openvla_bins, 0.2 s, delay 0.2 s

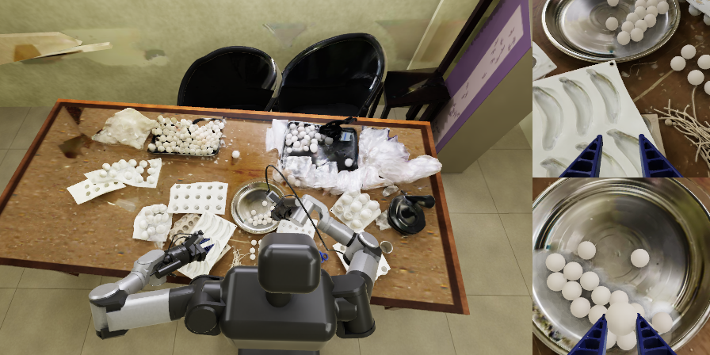R 35 153 1412, -46 4 89, 63 -69 36, 24. L -253 294 1317, 60 -18 78, 67 65 -37, 31. Camera 1426, -2 -48 -88

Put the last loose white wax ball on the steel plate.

114 128 144 127 130 130 42 128 128 128 128 128 128 75
